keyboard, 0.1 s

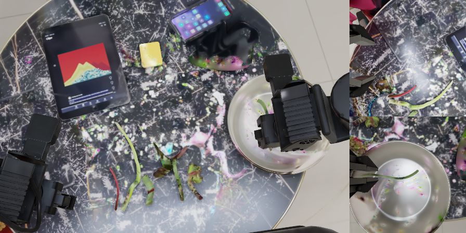R 198 808 188, 0 100 1, 99 -1 11, 13. L -240 789 69, 0 100 1, 98 0 -21, 59. Camera 892, 0 96 29, 100 0 0

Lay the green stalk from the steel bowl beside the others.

R> a11 s8 e1 x4
